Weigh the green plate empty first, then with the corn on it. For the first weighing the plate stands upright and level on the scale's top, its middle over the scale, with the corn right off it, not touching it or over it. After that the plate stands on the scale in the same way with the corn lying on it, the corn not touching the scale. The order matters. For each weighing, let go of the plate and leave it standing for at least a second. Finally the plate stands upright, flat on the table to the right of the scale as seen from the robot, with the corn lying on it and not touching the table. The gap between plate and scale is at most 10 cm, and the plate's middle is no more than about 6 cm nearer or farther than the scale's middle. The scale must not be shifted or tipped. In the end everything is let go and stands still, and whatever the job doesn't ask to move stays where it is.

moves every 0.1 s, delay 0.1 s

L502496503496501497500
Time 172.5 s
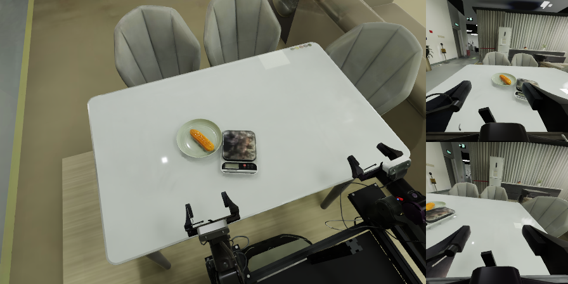C559 R629692355465516592593490536098 L493687310469503595595499531098

L504492506491503494500
L505485513484503488493
L506474519480504484493
L505471528478502481490
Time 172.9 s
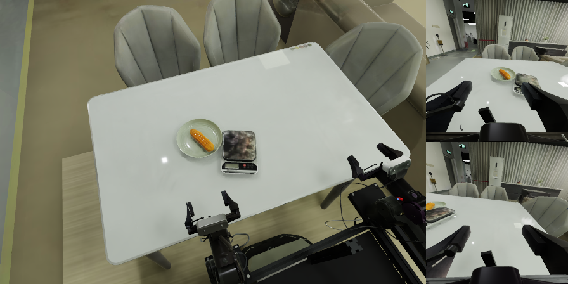C559 R629692355465516592593490536098 L494687312471518594595497530093

L503473534476501480493
L500479541475497481491
L497483546475495483494
L493490553475491486491
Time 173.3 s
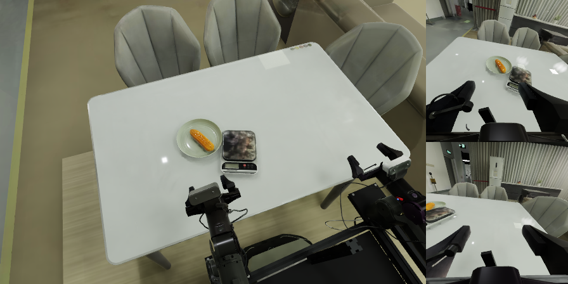C559 R629692355465516592593490536098 L494681320479545587594486531083

L492495558476490489494
L493505562478488491491
L493511564480487493494
L494521564482487495500
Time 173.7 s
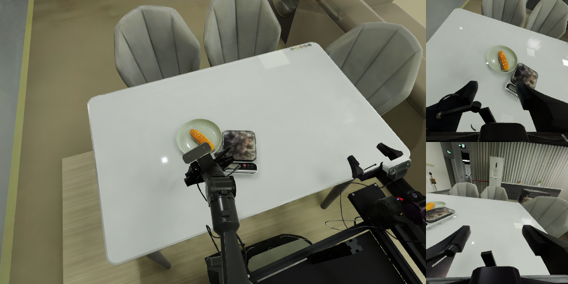C559 R629692355465516592593490536098 L491683341479574563587485547070

L495525564483486497500
L498532560486487500500
L500536557488487502500
L501534547491488503500
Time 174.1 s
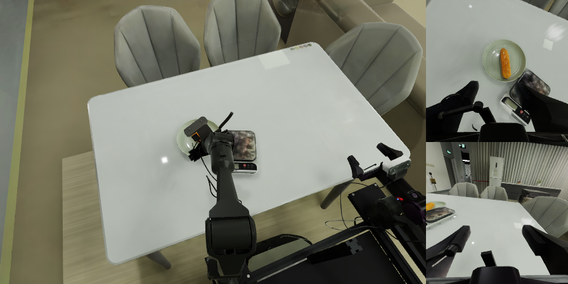C559 R629692355465516592593490536098 L490695361476586545580491560069

L501530539493489504500
L500517527496491504500
L499507519498493504500
L498491508500495504500
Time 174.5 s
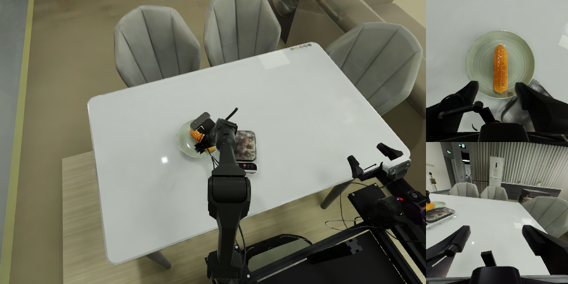C559 R629692355465516592593490536098 L491715377471590532573499568069

L496479502501497504500
L496472498502497503500
L496470497502498503500
L496471496502498503500
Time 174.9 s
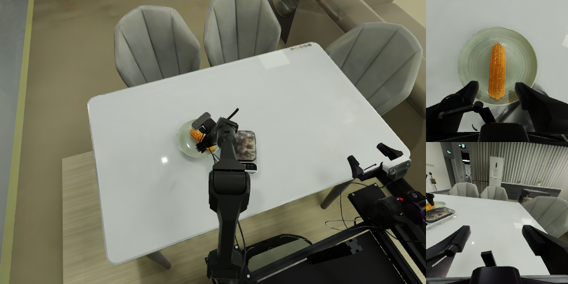C559 R629692355465516592593490536098 L492720380470591530572501570069

L496471495502498503500
L496474496502498503500
L497480497502499502500
L498489498
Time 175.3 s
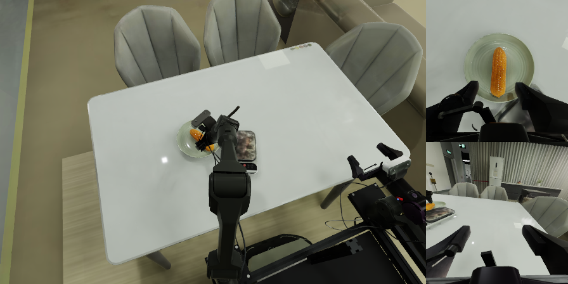C559 R629692355465516592593490536098 L491715379468590531571501571069

L499497498
hold
hold
hold
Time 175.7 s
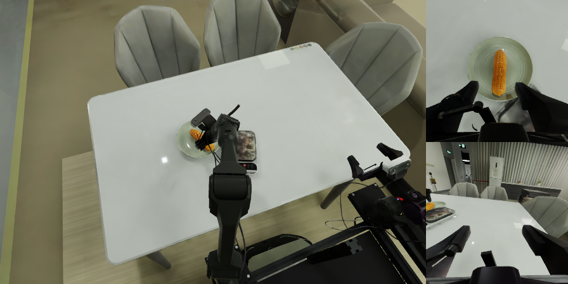C559 R629692355465516592593490536098 L491713379467589531571502571069

L495512510
L490523520500502500500
L486535524500502500494
L484542523500502500494
L486535518500501500495
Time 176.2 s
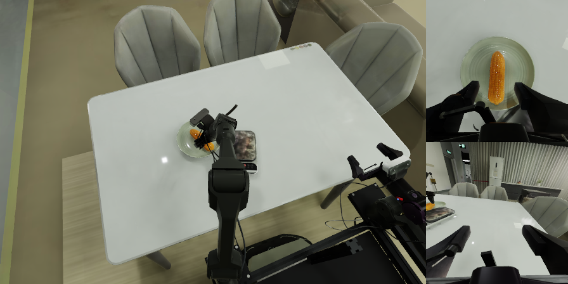C559 R629692355465516592593490536098 L489719383467589530571502570065

L489526514
L493513510502501500486
L496505507502501500493
L497501505502500499486
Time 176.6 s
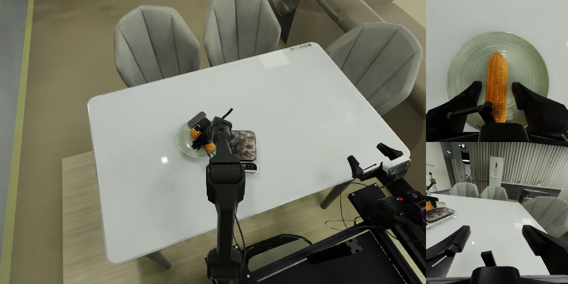C559 R629692355465516592593490536098 L486728386467590530572504569054

L497501504502500499486
L498501503502500499486
L498501503501500499486
L499501502501500499486
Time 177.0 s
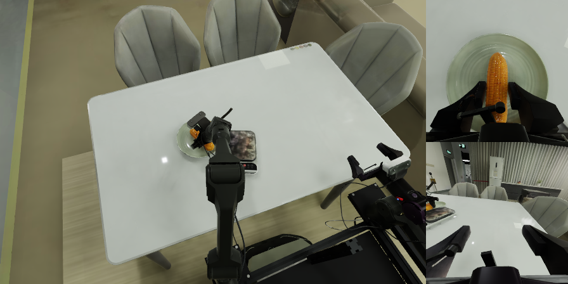C559 R629692355465516592593490536098 L485727387467589531572503569039

L499501501500500500486
L500501501500500499488
L501501500500500499493
L501501500500500500493
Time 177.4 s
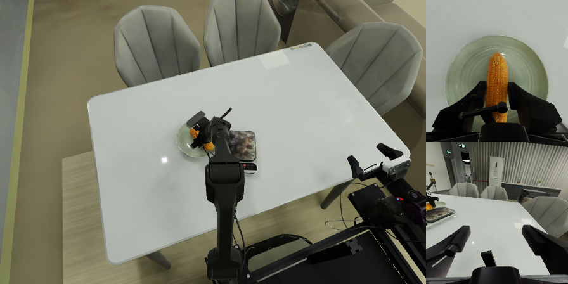C559 R629692355465516592593490536098 L485727387467589531572503569036

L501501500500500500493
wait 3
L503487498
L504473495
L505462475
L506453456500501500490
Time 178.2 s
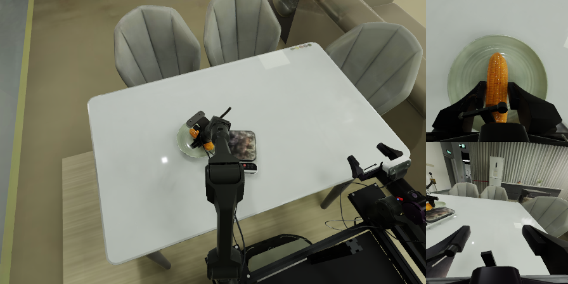C559 R629692355465516592593490536098 L485725386468590531572502569036

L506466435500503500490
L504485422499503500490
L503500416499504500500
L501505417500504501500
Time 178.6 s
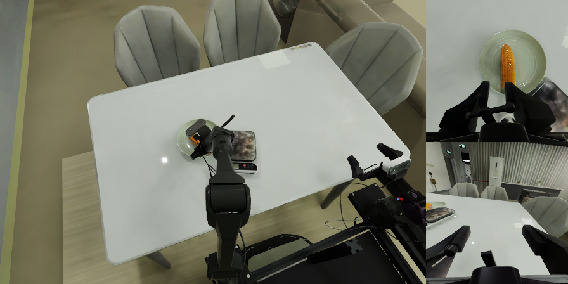C559 R629692355465516592593490536098 L487714365469590532573501568026

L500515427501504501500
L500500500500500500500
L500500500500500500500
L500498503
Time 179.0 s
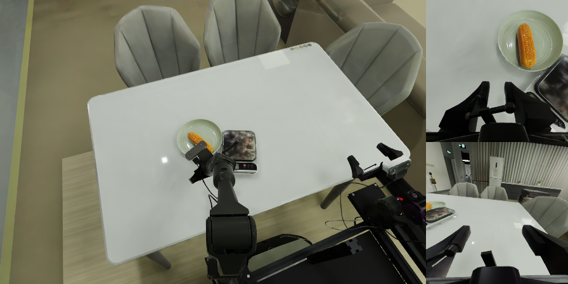C559 R629692355465516592593490536098 L488714350470589535575500566026

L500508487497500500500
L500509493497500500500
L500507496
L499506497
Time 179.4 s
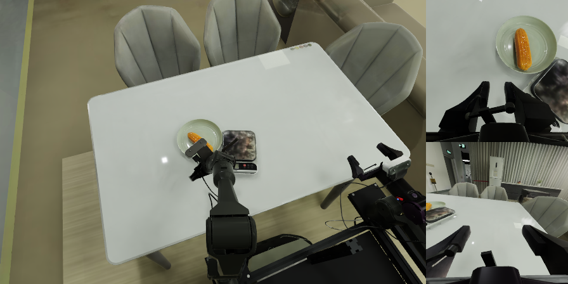C559 R629692355465516592593490536098 L488713349470588536575499566026

L499506497
L500505498
L500505499
L500504499
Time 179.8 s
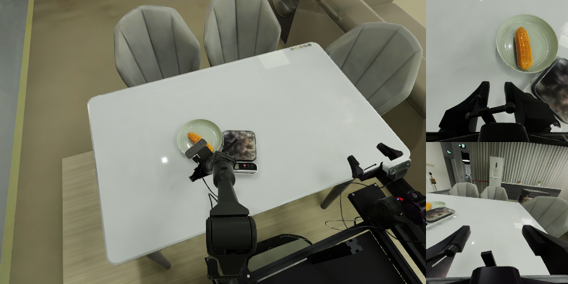C559 R629692355465516592593490536098 L488713349470589535575499566026

L500504499
L500503499
hold
hold
hold
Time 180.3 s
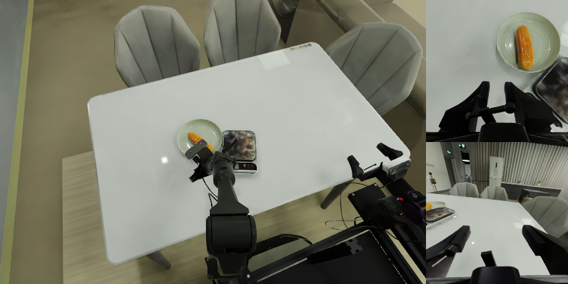C559 R629692355465516592593490536098 L488714348470589534575500566026

hold
L500498513499499500508
L501497525499498501508
L502493545499496501520
L504490556499494500516
L505489559500494500521
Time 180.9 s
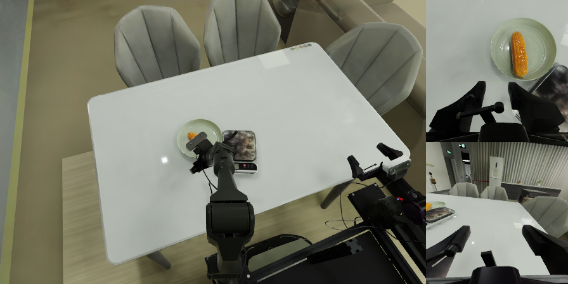C559 R629692355465516592593490536098 L488714359468589533574502567045

L505489555500494500513
L505489542499495500513
L504488532499495500507
L503488516500496499500
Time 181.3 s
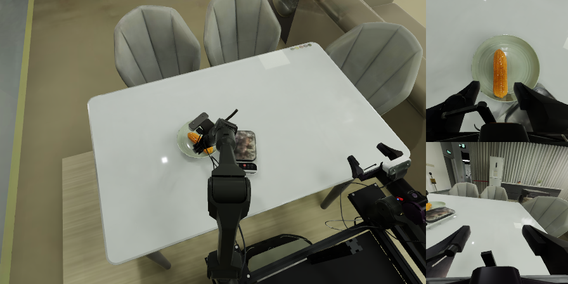C559 R629692355465516592593490536098 L489714377466589530571503570066

L502488506
L502487499
L501486499
L501486499
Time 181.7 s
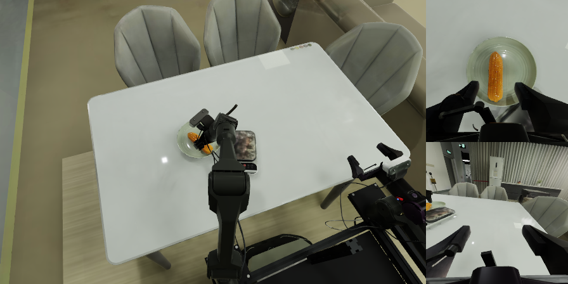C559 R629692355465516592593490536098 L489715380466590528570504572068

L501486499
L501487499
L501489500
L501491500
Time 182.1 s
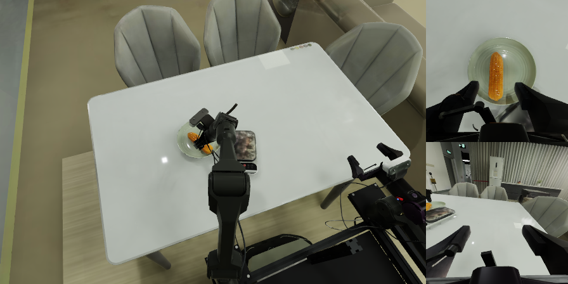C559 R629692355465516592593490536098 L489713379466590528569503572068

L501496500
hold
hold
hold
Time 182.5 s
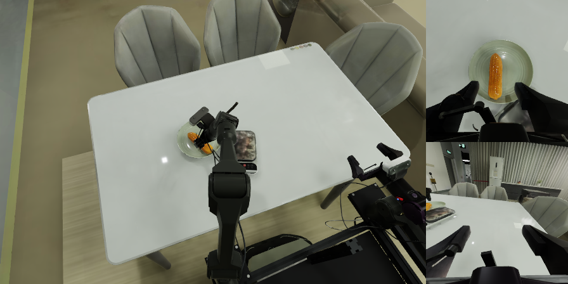C559 R629692355465516592593490536098 L489712380466589529569502572068

hold
L495515504
L489528508
L485540511500499500495
L482546512499499501495
L483539510
L486528508
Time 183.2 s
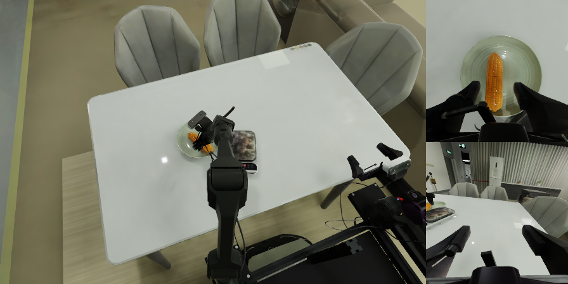C559 R629692355465516592593490536098 L486722382466590528568503573063

L491515506501500501493
L494507504502500500493
L495504503501500500486
L496504502501500500486
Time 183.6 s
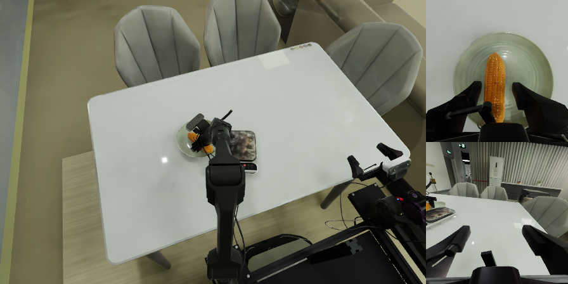C559 R629692355465516592593490536098 L485727384466590529568503573055

L496504501500500501486
L496504501500500501486
L497503501500500500486
L497502500500500500486
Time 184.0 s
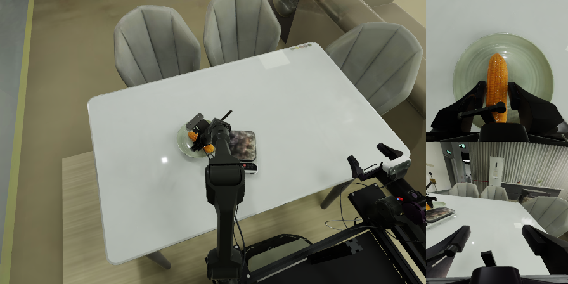C559 R629692355465516592593490536098 L484727384466589529568503573038

L498502500500500500487
L499502499500500500488
L500502499499500500493
L500502499499500500493
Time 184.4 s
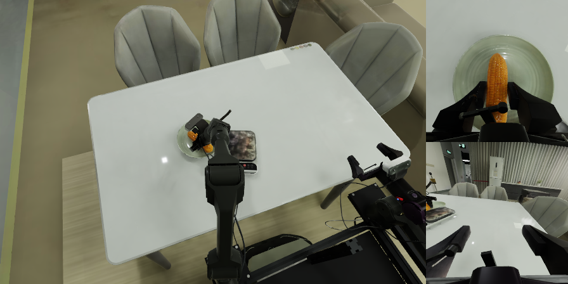C559 R629692355465516592593490536098 L484727384466589530568502573036

L500502499499500500493
L500502499
L500502499
L500502499
hold
L500502499
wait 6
L500490499
L500480499
L501463489
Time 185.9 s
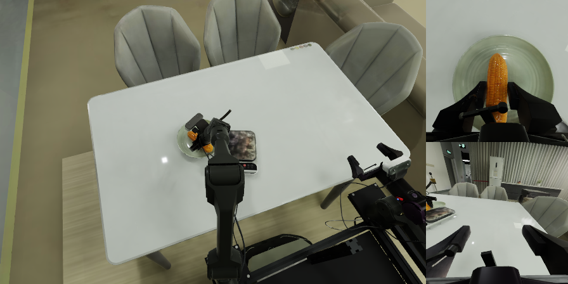C559 R629692355465516592593490536098 L484727384466589529568502573036

L502447482502501500490
L504451464504503500490
L505465447505505500490
L506482435504505500490
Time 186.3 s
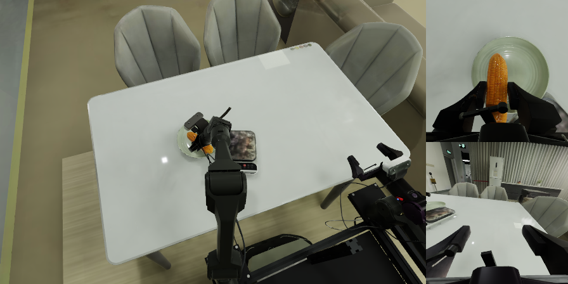C559 R629692355465516592593490536098 L484717375466590526570505572036

L506490435504506500490
L506492437505506500490
L506494438506506500490
L505510449505505500490
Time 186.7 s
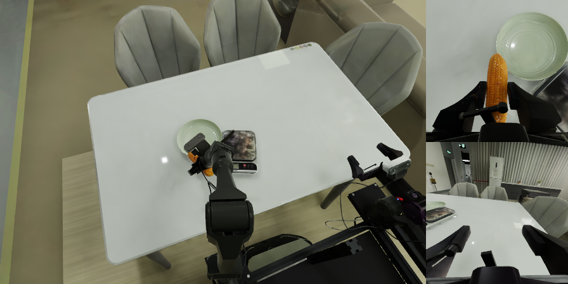C559 R629692355465516592593490536098 L486716353468591527573506568036

L505525459505504499490
L504533479504503499490
L503533494504502499490
L502525504504501499490
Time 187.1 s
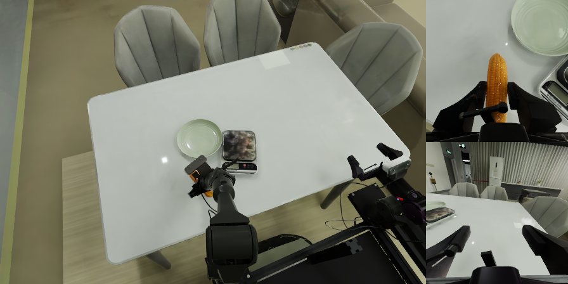C559 R629692355465516592593490536098 L487723336469590531576504565036

L503521505
L502514503501500499525
L502508502500500499525
L502505501499500499516
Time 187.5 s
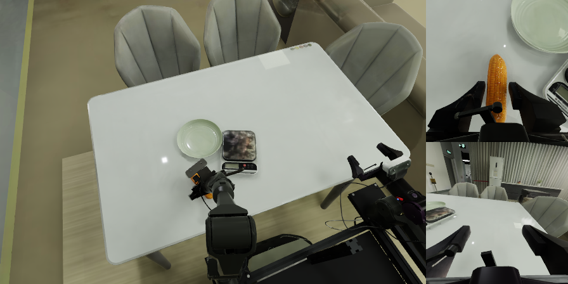C559 R629692355465516592593490536098 L487728337469588535577502564051

L502505500
L502505500
L502505500
L502503501
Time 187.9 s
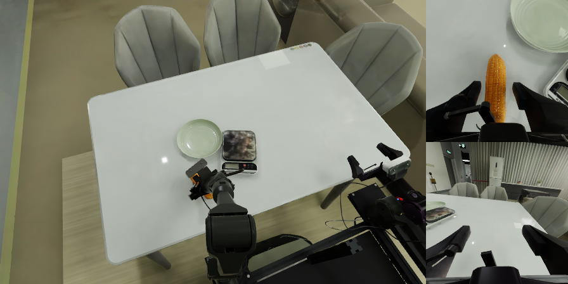C559 R629692355465516592593490536098 L487728337469589534577503563059

L502501501
hold
hold
hold
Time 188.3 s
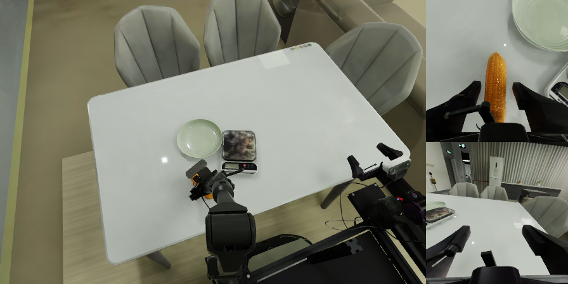C559 R629692355465516592593490536098 L488729337469589533577502564059

hold
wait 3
L500489499
L501477499
L497461504501498496500
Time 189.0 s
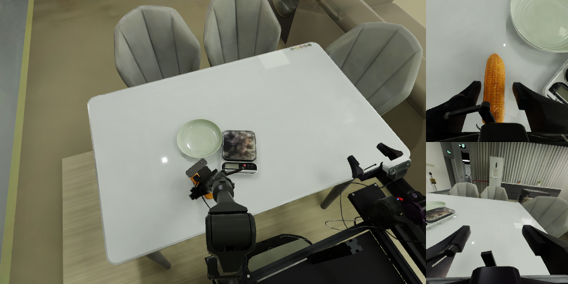C559 R629692355465516592593490536098 L488728338470589534577501564059

L492450508501496491500
L484463519502494483493
L480479527502493476493
L477492534503493473486
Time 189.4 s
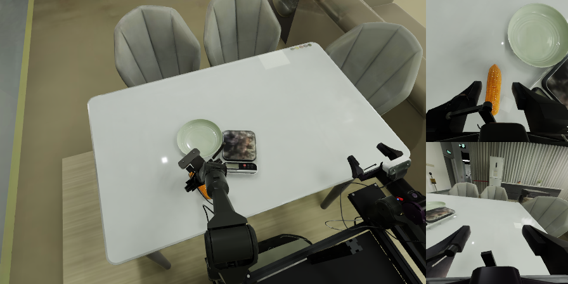C559 R629692355465516592593490536098 L484715342478592533573492568055

L477498537504492471487
L477498538505491471486
L477495539506491472490
L480495537506491474488
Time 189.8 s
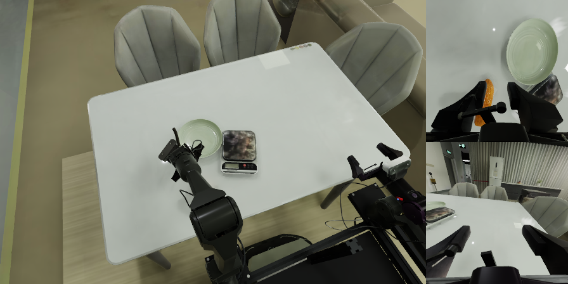C559 R629692355465516592593490536098 L476716353504594533560471575036

L484495534506492476492
L494501526505494483500
L502505520504496490500
L506500513504498495500
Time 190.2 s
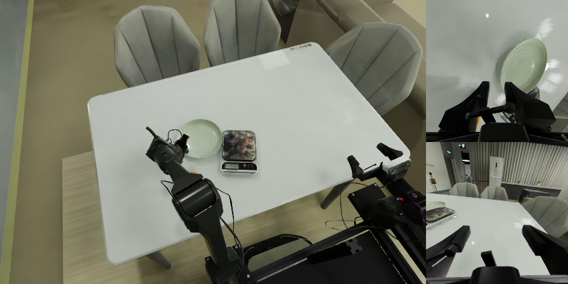C559 R629692355465516592593490536098 L469720362521591536545458578027

L506493509504498497500
L504488508505498498500
L503486507505498499500
L503486507505498499500
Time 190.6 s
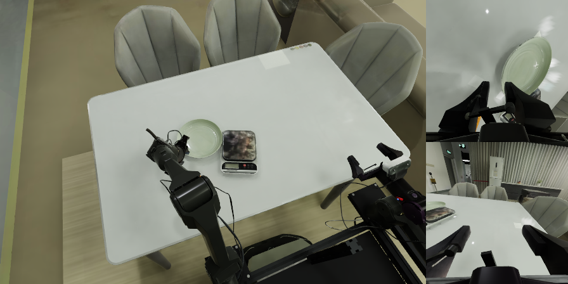C559 R629692355465516592593490536098 L470722363524590536544457579027

L503486507505498499500
L503487506504499499500
L502489504503499500500
L501492502
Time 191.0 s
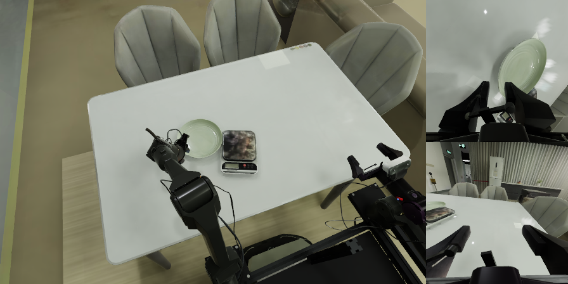C559 R629692355465516592593490536098 L470721364524589538542455579027

L501496501
hold
hold
hold
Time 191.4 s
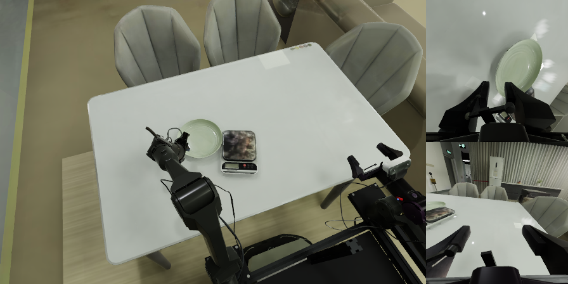C559 R629692355465516592593490536098 L471719365524589540543454578027

hold
L501509503
L503518508
L504524510499500500494
L505527509499500500494
L504523507
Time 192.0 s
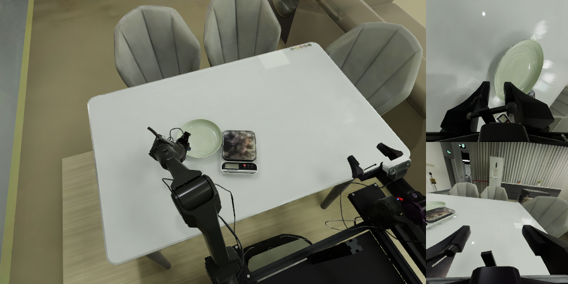C559 R629692355465516592593490536098 L471722367523588540542453578024

L503519506
L502514502
L501510499
L500507498498501500492
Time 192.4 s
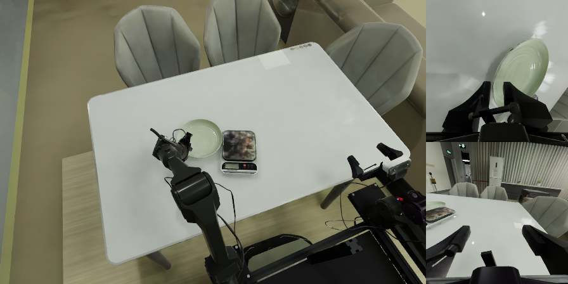C559 R629692355465516592593490536098 L472727370523588541542453578021

L500506498498501500492
L500506498498501499488
L500506498498501500490
L500504498499501500493
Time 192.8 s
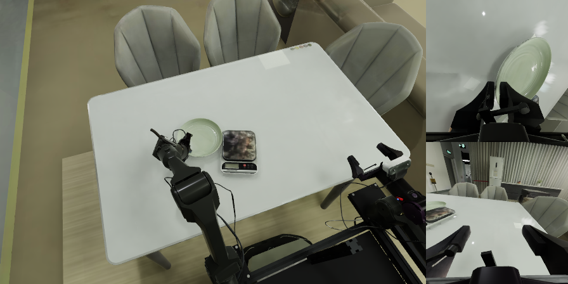C559 R629692355465516592593490536098 L472727370523588540542453578006

L500502498
L500502498
L500502498
L499495495
L498488493
L497475488
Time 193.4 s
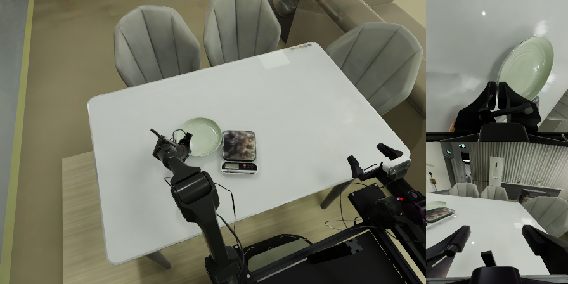C559 R629692355465516592593490536098 L472728370523589540543454578003

L496463485
L495458485
L495459487
L496472493
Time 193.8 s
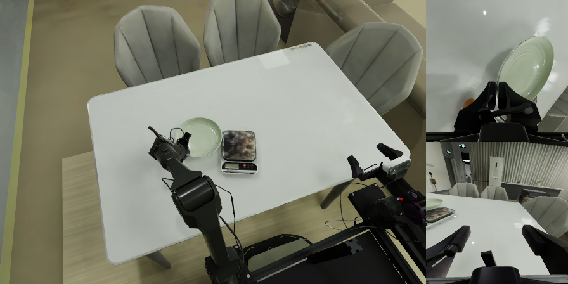C559 R629692355465516592593490536098 L472720365524589538544455578003

L498482497
L499489500
L499491501
L499491501
